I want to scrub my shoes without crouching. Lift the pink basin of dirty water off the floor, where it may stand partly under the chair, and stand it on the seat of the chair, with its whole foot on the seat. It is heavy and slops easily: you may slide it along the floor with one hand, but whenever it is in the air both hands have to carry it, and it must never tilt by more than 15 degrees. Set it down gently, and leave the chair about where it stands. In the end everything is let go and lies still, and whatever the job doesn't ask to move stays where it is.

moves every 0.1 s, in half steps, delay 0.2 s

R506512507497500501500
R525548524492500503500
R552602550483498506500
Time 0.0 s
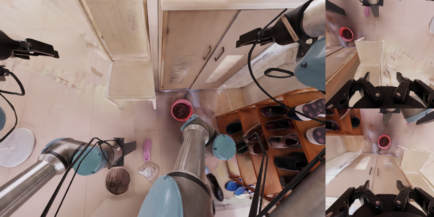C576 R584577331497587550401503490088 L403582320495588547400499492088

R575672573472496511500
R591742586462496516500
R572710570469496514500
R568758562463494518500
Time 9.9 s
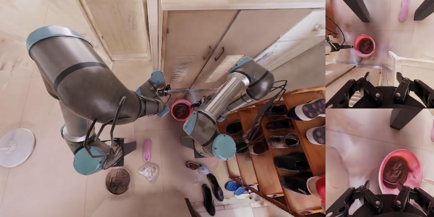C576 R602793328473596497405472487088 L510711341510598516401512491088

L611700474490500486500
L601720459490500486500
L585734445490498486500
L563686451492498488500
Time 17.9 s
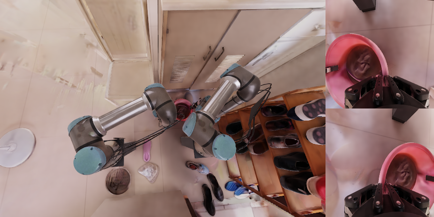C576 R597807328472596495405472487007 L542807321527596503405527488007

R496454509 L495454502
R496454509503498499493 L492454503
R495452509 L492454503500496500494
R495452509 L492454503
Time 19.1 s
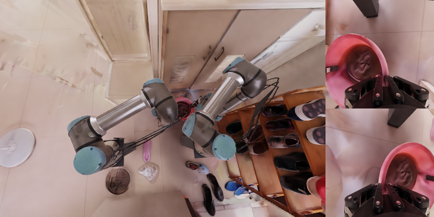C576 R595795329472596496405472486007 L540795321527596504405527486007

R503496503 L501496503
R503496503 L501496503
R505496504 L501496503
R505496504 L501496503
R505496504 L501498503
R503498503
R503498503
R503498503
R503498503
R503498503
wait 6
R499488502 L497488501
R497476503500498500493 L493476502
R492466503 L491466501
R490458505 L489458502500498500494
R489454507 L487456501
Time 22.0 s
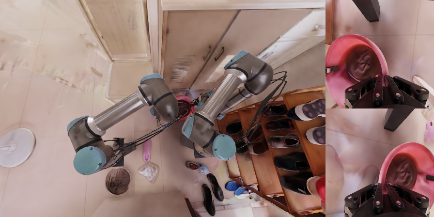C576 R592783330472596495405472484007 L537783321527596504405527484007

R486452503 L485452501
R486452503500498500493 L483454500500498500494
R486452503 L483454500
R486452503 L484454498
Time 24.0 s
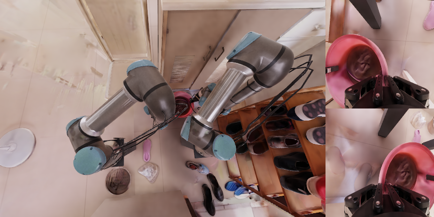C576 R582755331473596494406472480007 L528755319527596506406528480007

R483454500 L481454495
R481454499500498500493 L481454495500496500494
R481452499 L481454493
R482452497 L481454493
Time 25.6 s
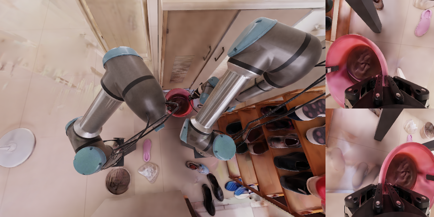C576 R573733330473596493407472476007 L519733316527596507407528476007

R481456495500496500493 L479456492
R481456495 L480456490500496500493
R479456494 L480456490
R479456494 L478456490
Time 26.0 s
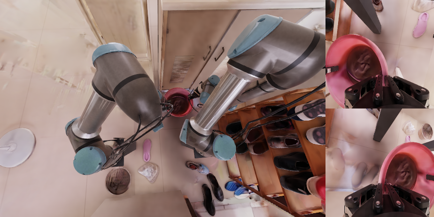C576 R571727330473596493407472476007 L517727316527596507407528476007

R479454494 L478456490
R479454494 L478456490
R479456494500498500493 L480456490500498500493
R479456494 L478456490
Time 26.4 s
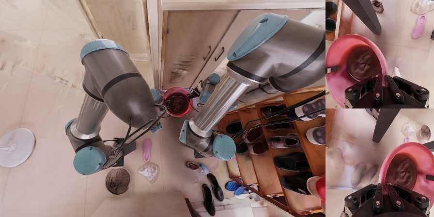C576 R568722329473596492407472475007 L515722314527596507407528475007

R479456494 L478456490
R477456493 L478456490500498500493
R477456493500496500493 L476456489
R477456493 L476456489500496500493
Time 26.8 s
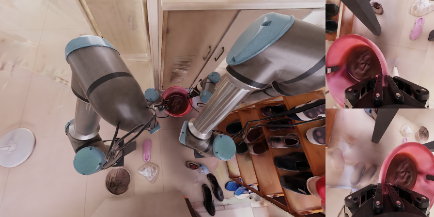C576 R566717328473596492408472474007 L512717313527596508408528474007

R477458493 L476458489
R477458493 L476458489
R475458493 L475460488
R473458492 L474460490
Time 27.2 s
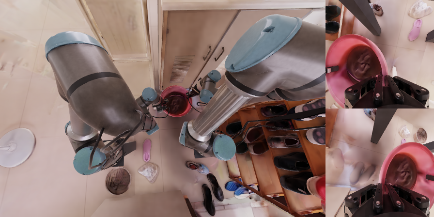C576 R563712328473596492408472473007 L510711312527596508408528473007

R472460494500498500493 L472460489499498502493
R472460494 L472460489
R472460494 L472460489
R468466499 L467466496
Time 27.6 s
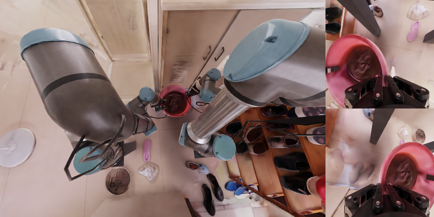C576 R560707327474596492408472472007 L507707311527596508408528472007

R465472502 L463472501
R461478507 L459478508
R458480510 L457482512
R457482512 L456484513
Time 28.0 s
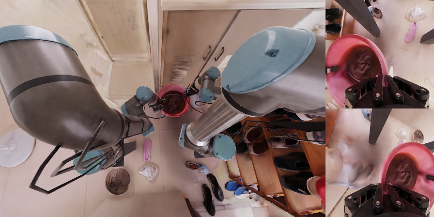C576 R556703326473596492408472472007 L503702310526596508408527472007

R463486512 L463486514
R465490512500502500493 L464490516500502500494
R465494512500504500493 L462494520500504500494
R465496514 L462496522
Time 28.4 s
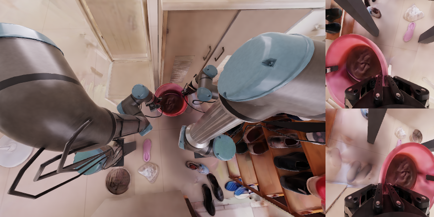C576 R551700327473596492408472472007 L498700311526596508408527472007

R464498516500506500493 L460498526500506500494
R464500516500506500493 L460498527500506500494
R464500516500508500493 L460500527500508500494
R464500516500508500493 L460500527500508500494
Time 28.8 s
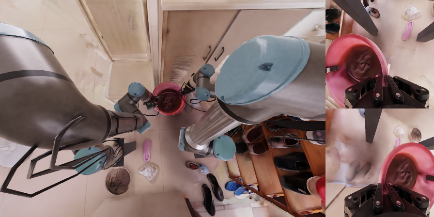C576 R547700329473596492408472473007 L494700314526596507408527473007

R463500518500508500493 L460500527500508500494
R463500518500506500493 L460500527500508500494
R463500518500506500493 L460500527500506500494
R463500518500506500493 L459500529500506500494
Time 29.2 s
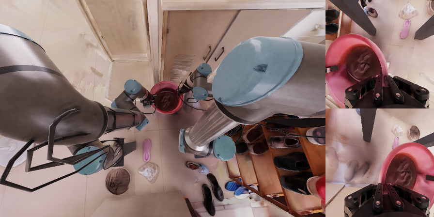C576 R543700330473596493407472476007 L489700317526596507407527476007

R463500518500506500493 L460500527500506500494
R463500518500506500493 L459500529500506500494
R463500518501508498493 L459500529500506500494
R461502517501508498493 L459500529500508500494
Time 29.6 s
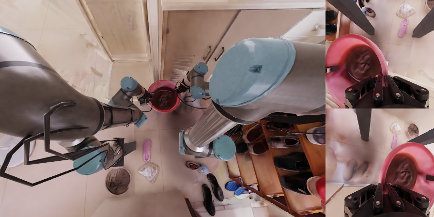C576 R538700332473596493406472478007 L484700320527596506406527478007

R461502517501508498493 L459500529500508500494
R461502517500508500493 L459500529500508500494
R464502516500506500493 L460500527500508500494
R464500516500506500493 L460500527500506500494
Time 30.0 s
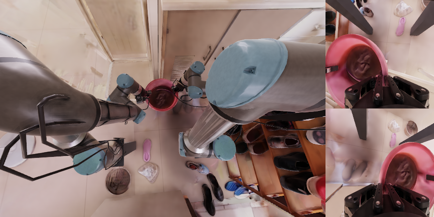C576 R533700334473596494406473481007 L479700324527596505406527481007

R464500516500506500493 L460500527500506500494
R462500516500506500493 L459500529500506500494
R461500517500506500493 L459502529500506500494
R461502517500506500493 L459502529500506500494
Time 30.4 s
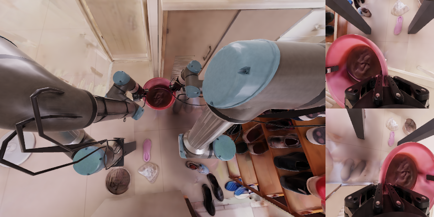C576 R529700336473596495405472484007 L474700327527596505405527484007

R461502517500506500493 L459502529500506500494
R462502516500508500493 L459502529500508500494
R462502516500508500493 L459500529500508500494
R462502516500508500493 L459500529500508500494
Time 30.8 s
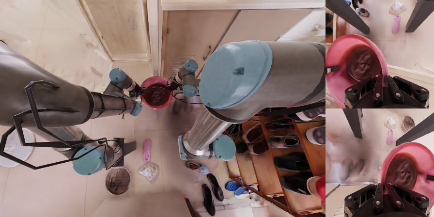C576 R524700338473596496405472486007 L469700330527596504405527486007

R461500517500508500493 L459500529500508500494
R461500517500506500493 L459500529500506500494
R461500517500506500493 L459500529500506500494
R461502517500506500493 L459502529500506500494
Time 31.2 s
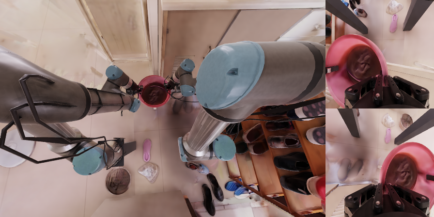C576 R520700340472596497405472489007 L464700334527596503404527489007

R461502517500506500493 L459502529500506500494
R461502517500506500493 L459502529500508500494
R462502516500508500493 L459502529500508500493
R462502516500508500493 L459500529500508500494
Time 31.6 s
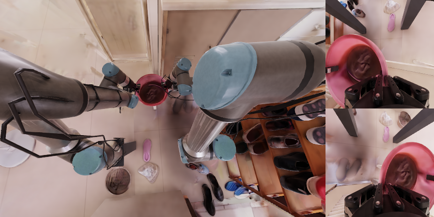C576 R515700342472596498404472492007 L460700337527596503404527492007

R462502516500508500493 L459500529500506500494
R461500517500508500493 L459500529500506500493
R461500517500506500493 L459500529500506500493
R461500517500506500493 L459500529500506500493
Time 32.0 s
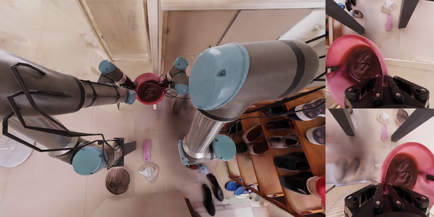C576 R510700343472596498404472495007 L455700341527596502404527495007

R459502517500506500493 L459502529500508500493
R459502517501506498493 L459502529500508500493
R461502517501508498493 L459502529500508500493
R461502517501508498493 L459500529500508500493
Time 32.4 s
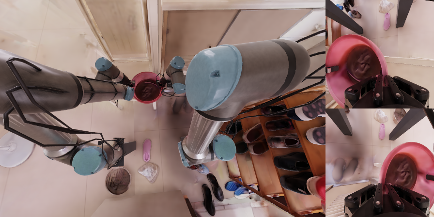C576 R505700345472596499404472497007 L450700344527596501404528497007

R461502517500508500493 L459500529500506500493
R461502517500506500493 L459500529500506500493
R461502517500506500493 L459500529500506500493
R459502517500506500493 L458500531500506500493
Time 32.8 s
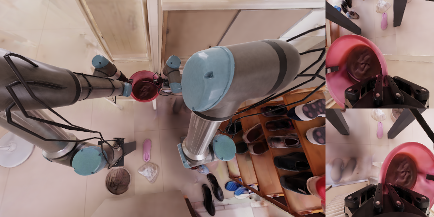C576 R501700347472596500404472500007 L445700347527596500404527500007

R462502516498506499493 L459500529500508500493
R460502515498508499493 L459500529500508500493
R460502515498508499493 L459500529500508500493
R460502515500508500493 L458500531500508500493
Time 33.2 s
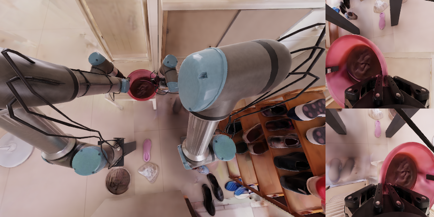C576 R496700349472596501404472502007 L440700351527596500404527503007

R459502517500508500493 L460500532500508500493
R459502517500508500493 L460500532500506500493
R461502517501506498493 L460500532500506500493
R461502517501506498493 L461500530500506500493
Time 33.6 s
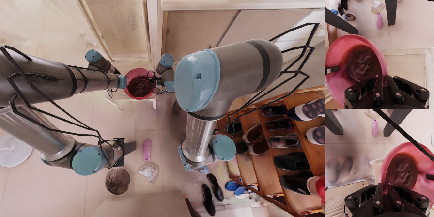C576 R491700351472596501404472506007 L436700354527596499404527506007

R459502517501506498493 L459500529500506500493
R460502515500506500493 L459500529500508500493
R459502517500508500493 L459500529500508500493
R459502517498508499493 L458500531500508500493
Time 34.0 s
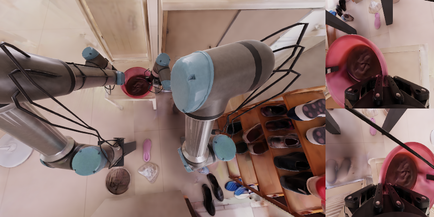C576 R486700353472596503404472508007 L431700357527596498404527508007

R459502517498508499493 L461502530500508500493
R459502517498508499493 L461502530500506500493
R460502515500508500493 L461502530500506500493
R459502517500506500493 L458500531500506500493
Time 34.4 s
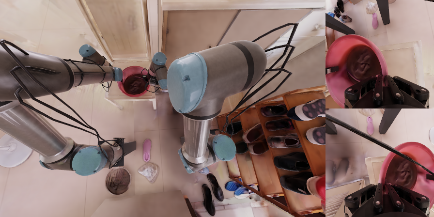C576 R481700355473596503405472511007 L426700361527596497404527511007

R458502516500506500493 L458500531500508500493
R458502516500506500493 L458500531500508500493
R458502516500506500493 L459500529500508500493
R459504517500508500493 L459502529500508500493
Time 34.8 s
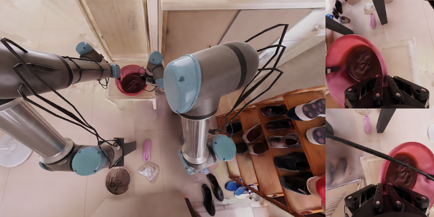C576 R476700357473596504405472514007 L421700364527596496405527514007

R459506517500508500493 L461504530500506500493
R462506516500508500493 L461504530500506500493
R470506512 L469504525
R472510511 L473508522500504500493
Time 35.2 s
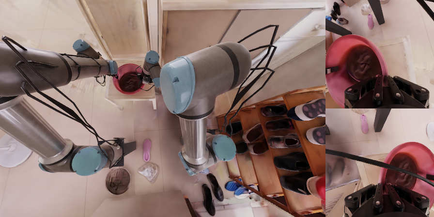C576 R471700358472596505405472517007 L417700368527596495405527517007

R475514510 L476512519500504500493
R477516509499504497493 L477516517
R479518509 L479516516500504500493
R483520506 L482518513
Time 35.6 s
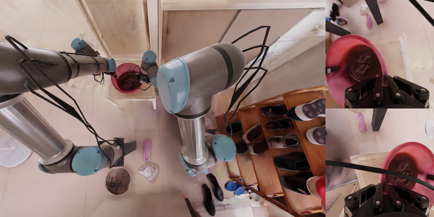C576 R468701360473596505406472519007 L413701370527596495406527518007

R487522506 L488518510
R490522505 L490520509
R492522503 L493518508
R494520504 L493518508
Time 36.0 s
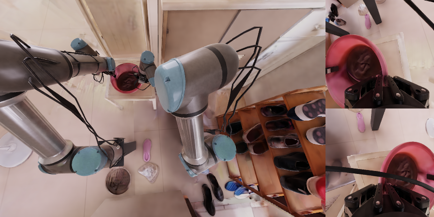C576 R465703361473596505406473520007 L411703372527596494406527519007

R495518502 L495516507
R495516502 L495514507
R497516501 L496512505
R497514501 L498512506
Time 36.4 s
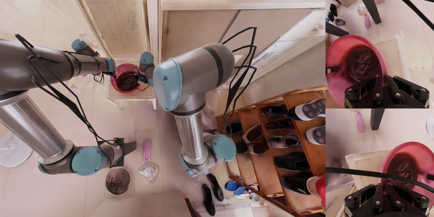C576 R465705361474596505406473520007 L410705372527596494406527520007

R500514500 L499510504
R500514500 L499510504
R500512500 L499510504
R500512500 L499510504
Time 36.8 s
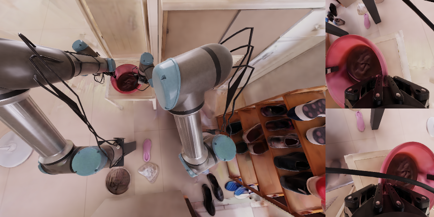C576 R464706361474596505406473520007 L410706372527596494406527520007

R500512500 L499508504
R500512500 L499508504
R500510500 L499508504
R500510500 L499508504
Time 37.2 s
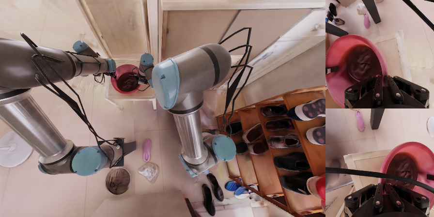C576 R464707361474596505406473520007 L410708372527596494406527520007

R500510500500502500493 L499508504
R500512500 L499508504
R500512500 L499508504
R500512500 L499508504
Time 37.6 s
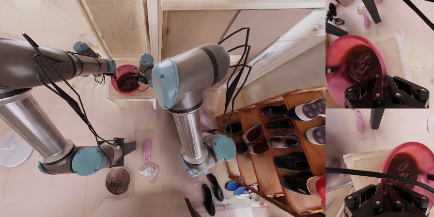C576 R464708361473596505406473520007 L410709372527596494406527520007

R501510498 L499506502
R501510498 L499506502
R501510498 L500504500
R501508498
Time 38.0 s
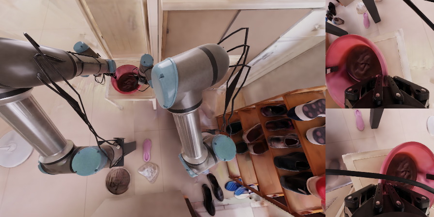C576 R464709361473596506406473520007 L410709373527596494406527520007

R503510497
R503508497
R503508497
R503508497
R503508497
R503508497
R503508497
R503508497
R503508497
R503508497498500499540 L500500500500502500540
R504506495498500499540 L500498500500502500540
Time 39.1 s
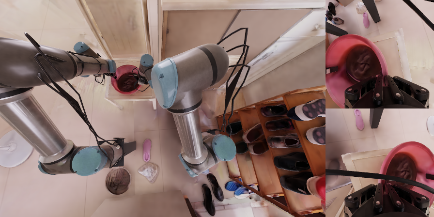C576 R464709362473596506406472520007 L410710373527596495406527520007

R504506495498500499540 L500498500500502500540
R504504495498500499540 L500496500498502499540
R503502497498500499540 L499496502500500500540
R503500497500500500540 L499494502500500500540
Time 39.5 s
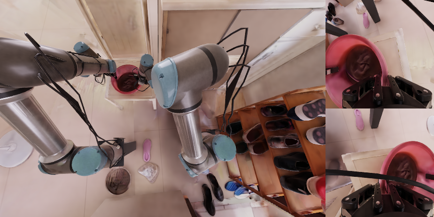C576 R464709362473596506406472521026 L410710373527596494406527520023

R506488496500500500540 L497484503500500500540
R508476497500500500540 L492472503500500500540
R510464497500500500530 L490460505500500500535
R512460496500500500515 L487456506500500500522
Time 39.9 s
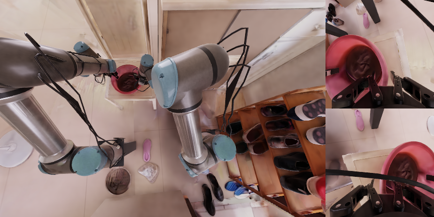C576 R464709361473596506406473521065 L410709373527596494406527521059

R512458496 L487452506500500500508
R512456496 L487450506
R512454496 L487448506
R512454496 L488450504
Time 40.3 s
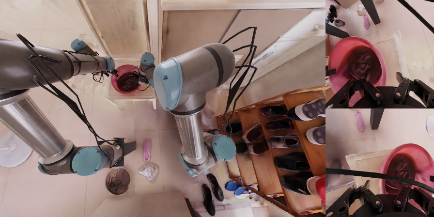C576 R466704361473596506406473521087 L408705373527596493406528521087

R512454496 L486450503
R514454497 L486450503
R515452495 L485448505
R514454497 L485450505
